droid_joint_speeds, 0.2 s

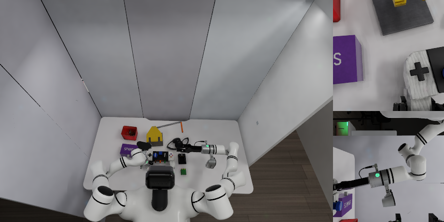R joints 28 96 -82 -36 -57 -106 -20, 320 -114 306, 5 100 0, -1 0 100, 50. L joints -39 -105 130 95 144 83 -230, 315 90 58, 20 -11 -97, -24 -97 6, 37. Camera -121 -16 1337, 57 -2 -82, -1 -100 1

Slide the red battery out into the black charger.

[0.00, 0.00, 0.00, 0.00, 0.00, 0.00, 0.00, 0.19, 0.60, 0.37, -0.26, 0.63, -0.28, -0.43, 0.22, 1.00]
